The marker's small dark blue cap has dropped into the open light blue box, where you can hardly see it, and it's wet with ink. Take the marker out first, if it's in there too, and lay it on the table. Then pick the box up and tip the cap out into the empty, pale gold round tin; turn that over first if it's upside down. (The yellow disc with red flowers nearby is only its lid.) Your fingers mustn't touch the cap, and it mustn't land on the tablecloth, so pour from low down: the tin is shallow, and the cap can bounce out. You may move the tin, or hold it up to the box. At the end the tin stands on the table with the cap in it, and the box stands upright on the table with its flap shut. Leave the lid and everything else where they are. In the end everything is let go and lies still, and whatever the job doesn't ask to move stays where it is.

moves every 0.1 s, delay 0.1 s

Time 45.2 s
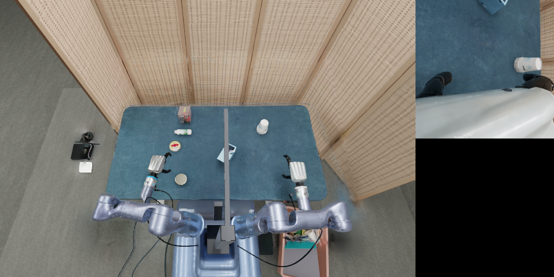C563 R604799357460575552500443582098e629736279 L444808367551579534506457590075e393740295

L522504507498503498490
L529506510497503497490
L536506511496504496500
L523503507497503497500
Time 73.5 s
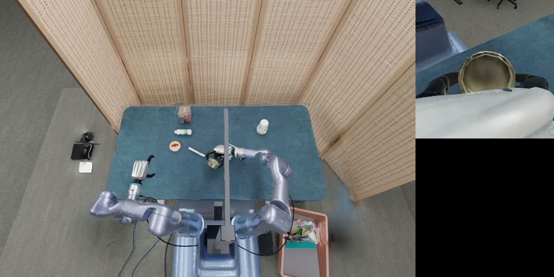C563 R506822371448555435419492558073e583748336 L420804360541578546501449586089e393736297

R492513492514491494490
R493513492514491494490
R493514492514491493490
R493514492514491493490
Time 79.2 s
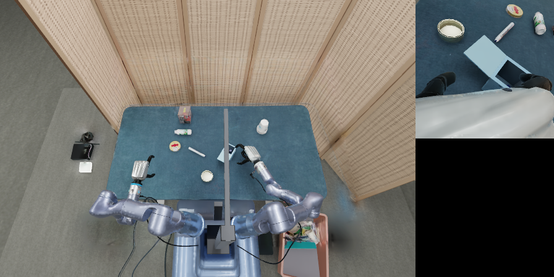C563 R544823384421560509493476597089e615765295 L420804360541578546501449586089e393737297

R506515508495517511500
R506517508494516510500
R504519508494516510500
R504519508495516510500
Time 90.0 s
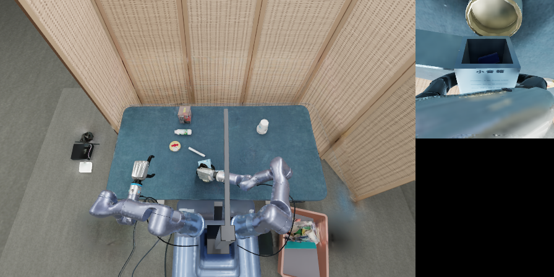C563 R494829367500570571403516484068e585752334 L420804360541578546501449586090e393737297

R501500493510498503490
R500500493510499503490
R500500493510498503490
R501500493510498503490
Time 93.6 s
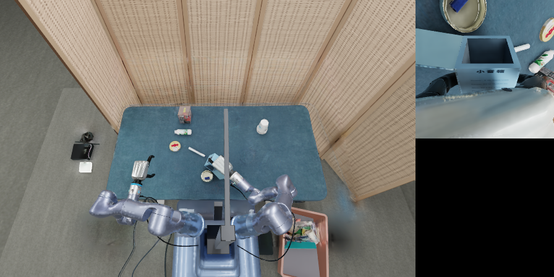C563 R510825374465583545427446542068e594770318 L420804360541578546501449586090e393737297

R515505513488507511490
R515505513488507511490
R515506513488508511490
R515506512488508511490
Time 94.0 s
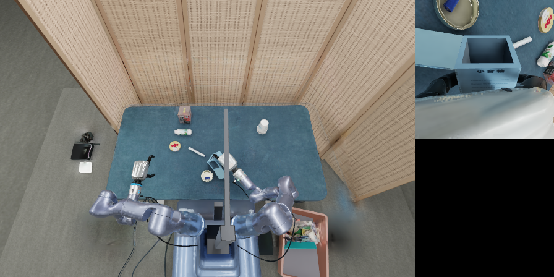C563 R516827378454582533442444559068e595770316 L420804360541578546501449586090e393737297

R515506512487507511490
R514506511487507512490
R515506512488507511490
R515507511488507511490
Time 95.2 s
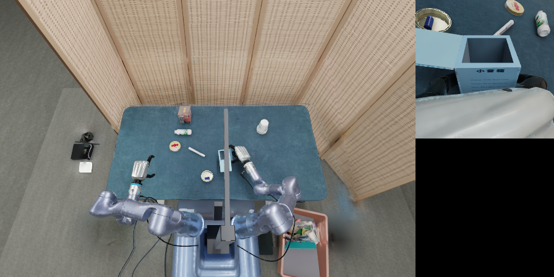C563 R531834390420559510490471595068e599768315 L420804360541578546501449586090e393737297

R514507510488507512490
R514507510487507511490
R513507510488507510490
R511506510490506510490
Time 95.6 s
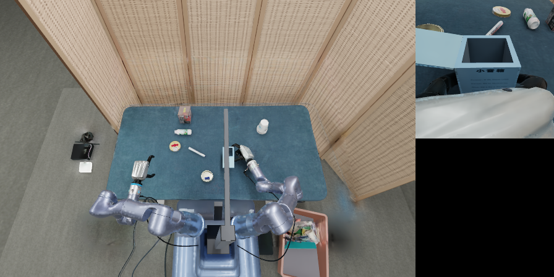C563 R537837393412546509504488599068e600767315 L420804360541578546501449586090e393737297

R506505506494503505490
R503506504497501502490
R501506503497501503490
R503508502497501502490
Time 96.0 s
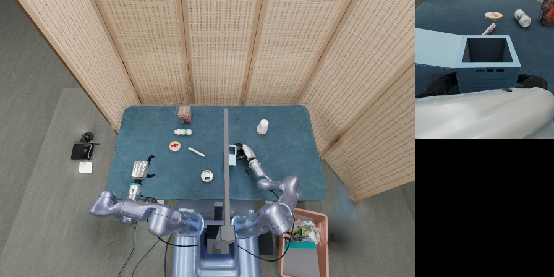C563 R540840395408539510509497600068e600768316 L420804360541578546501449586090e393737297

R501506501
R500506501
R499506501
R499507500
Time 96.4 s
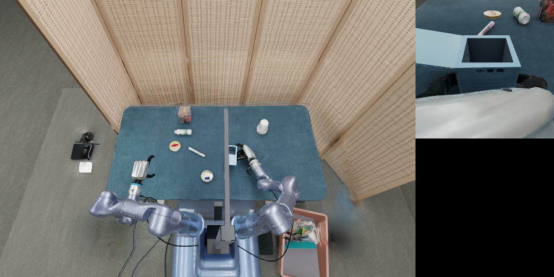C563 R540842396408538510510499599068e598769316 L420804360541578546501449586090e393737297

R499504501
R499501501500500500534
R499500501499500500534
R499500500499500501522
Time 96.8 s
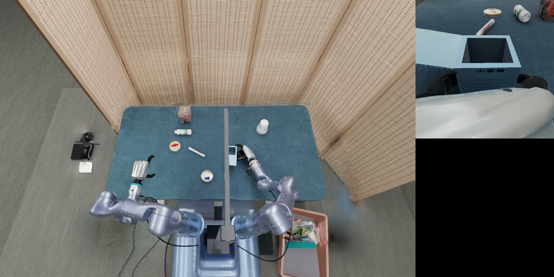C563 R540844396408538510510499599077e597770316 L420804360541578546501449586090e393737297

R500500500500500501507
R500501500500500500505
hold
hold
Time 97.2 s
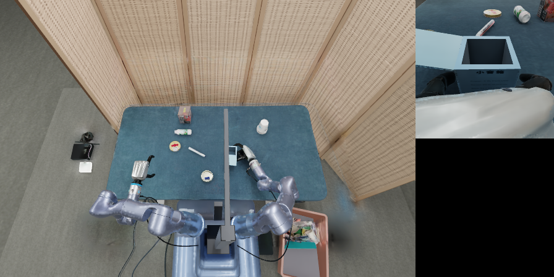C563 R540844396408537510510499599089e597770316 L420804360541578546501449586090e393737297

hold
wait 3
R501496499506501499500
R502491499511502498500
R504488498515503498500
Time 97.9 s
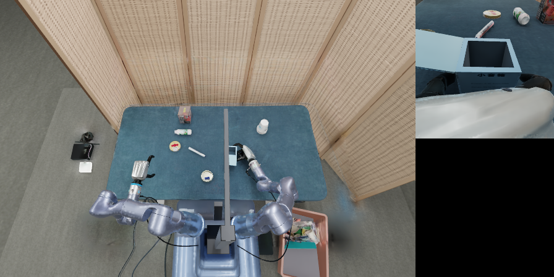C563 R540842396408537512511494599089e596771315 L420804360541578546501449586091e393737297

R505486498518503498500
R505488496518503498500
R504489494517502498500
R502492485511501498500
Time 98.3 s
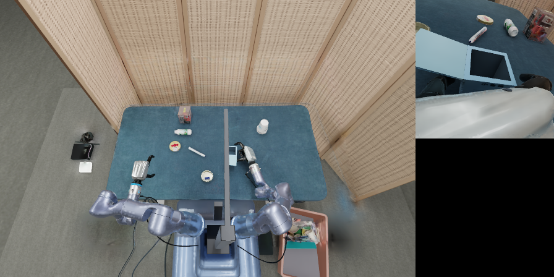C563 R541837395410535525514470594089e592778310 L420804360541578546501449586091e393737297

R500496478506501499500
R500492480
R500488483
R502479494499500501500
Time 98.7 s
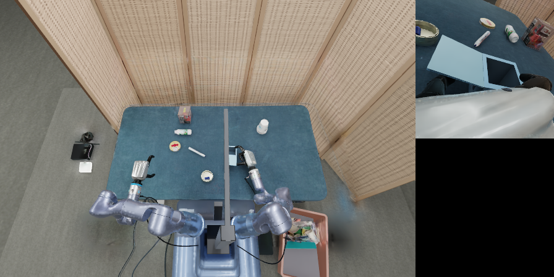C563 R540834387410535528514462591089e593780305 L420804360541578546501449586091e393737297

R503473503497501501500
R504472512496501501500
R503474516496500502500
R503480523495500501500
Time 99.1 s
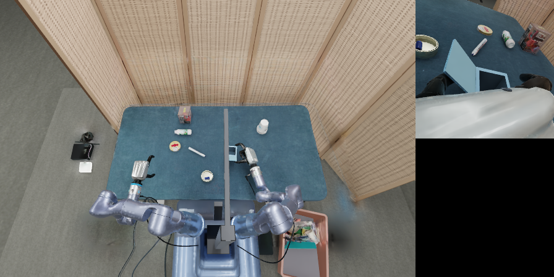C563 R541824389410535527515466593089e602772307 L420804360541578546501449586091e393737297

R503486527495500501500
R503494529495500501500
R504501530495500500500
R504509526496500500500
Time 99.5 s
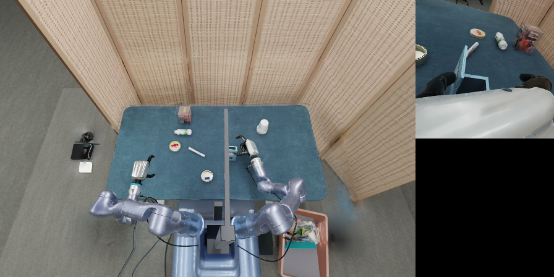C563 R542820400409535524515474595089e604766313 L420804360541578546501449586091e393737297

R504512521497500500500
R502513515497500499500
R501511510
R501510507498500499500
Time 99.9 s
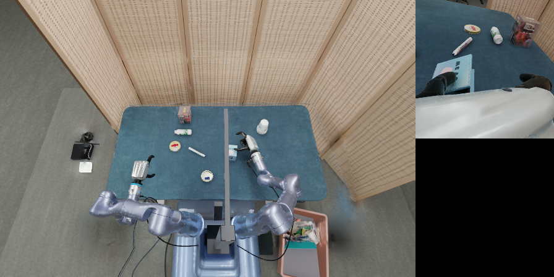C563 R543824407409535522516479596089e599766318 L420804360541578546501449586091e393737297

R501509504
R501508504
R501507503499500500500
R500507502
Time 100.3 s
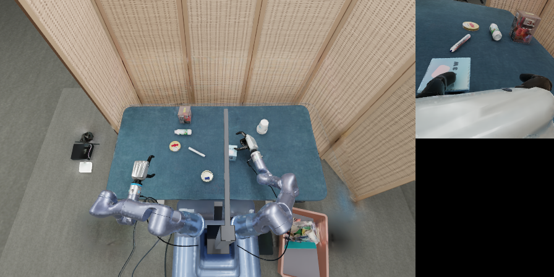C563 R543828409409536522516481597089e596767319 L420804360541578546501449586091e393737297

R500507502
R500507501499500499500
R501505500
R501503500
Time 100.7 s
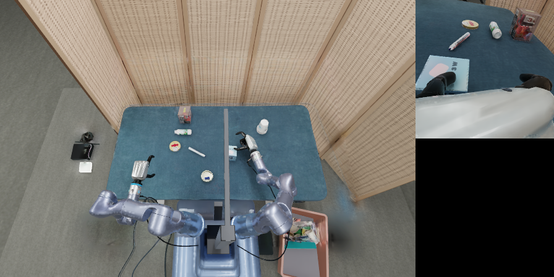C563 R543829410409536522516481597089e594768319 L420804360541578546501449586091e393737297

R501503500
R501503499
R501503499
R501503499
R500503499
R500503499
R501503499
R501503499
R506491499
R511480498
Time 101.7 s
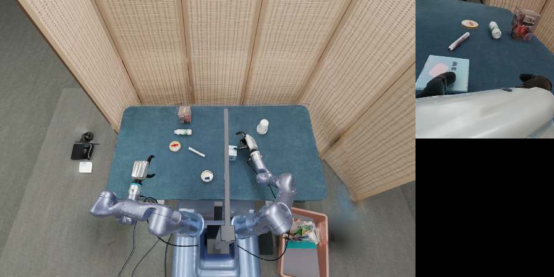C563 R543829410409537521515482597089e596767319 L420804360541578546501449586091e393737297

R523468499
R531464499
R538466498
R541469497
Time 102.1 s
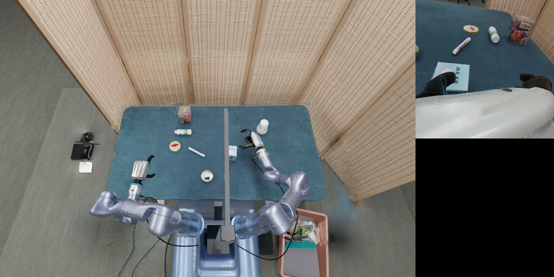C563 R552818409409537521515482597089e606757318 L420804360541578546501449586091e393737297

R536475497
R531480498
R517490498
R507497499
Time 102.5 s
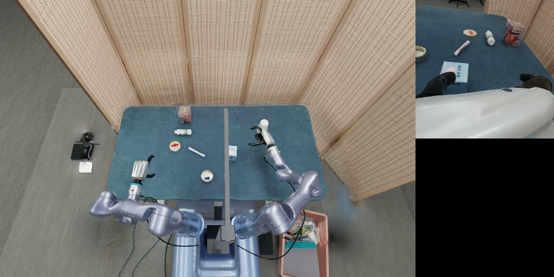C563 R565808408409536521516482597089e614748315 L420804360541578546501449586091e393737297

hold
hold
hold
hold
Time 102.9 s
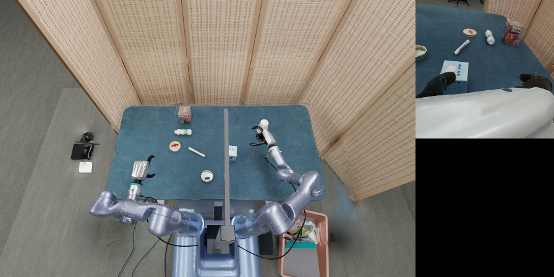C563 R565808408409537521516482597089e615747314 L420804360541578546501449586091e393737297

hold
hold
hold
hold
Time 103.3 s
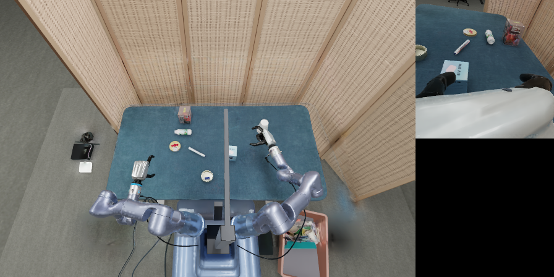C563 R566808408409537521516482597089e615747314 L420804360541578546501449586091e393737297

hold
hold
hold
hold
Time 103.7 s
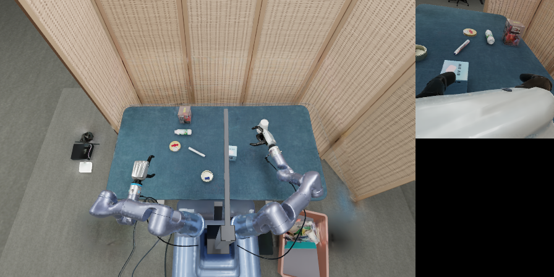C563 R566808408409537521516482597089e615747314 L420804360541578546501449586091e393737297

hold
hold
hold
hold
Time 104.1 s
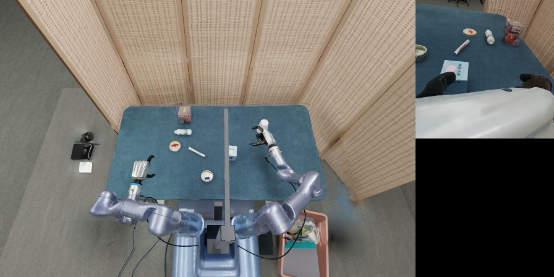C563 R566808408409537521516482597089e615747314 L420804360541578546501449586091e393737297

done
